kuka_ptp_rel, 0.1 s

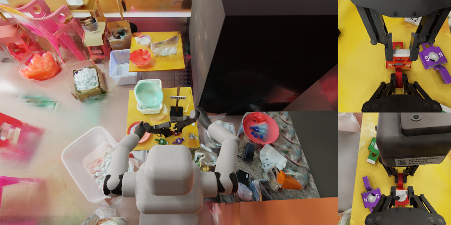R joints 58 22 -89 -50 23 3 53, 448 -53 83, -7 55 -83, 99 12 -1, 22. L joints -46 8 92 -23 -43 -19 -44, 445 -29 19, 8 -78 -62, -99 -10 1, 12. Camera -83 4 1414, 46 -1 -89, -2 -100 0

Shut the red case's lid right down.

R: PTP_REL {A1 0.03, A2 0.25, A3 -0.44, A4 0.22, A5 -0.59, A6 0.22, A7 -0.14}
R: GRIP(10.6)
L: PTP_REL {A1 0.01, A2 0.02, A3 0.00, A4 0.04, A5 0.02, A6 -0.05, A7 -0.06}
L: GRIP(0.0)
